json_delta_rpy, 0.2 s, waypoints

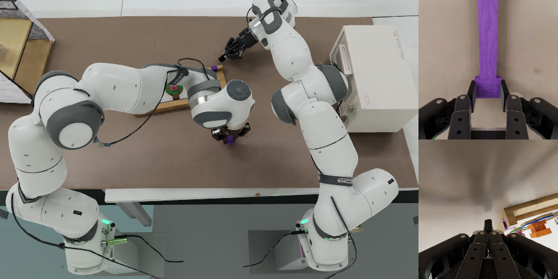R 663 -74 25, -30 76 -57, -95 -16 28, 0. L 290 -89 37, 2 3 -100, 19 -98 -2, 33. Camera -241 -13 1200, 42 0 -91, -1 -100 0

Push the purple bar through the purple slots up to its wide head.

{"right": {"position": {"x": 0.1, "y": 10.0, "z": -4.0}, "rotation": {"roll": 1.9, "pitch": -0.9, "yaw": 0.9}}, "left": {"position": {"x": 5.8, "y": -14.1, "z": -10.0}, "rotation": {"roll": -1.6, "pitch": 1.4, "yaw": -0.1}, "grip": 0.00}}
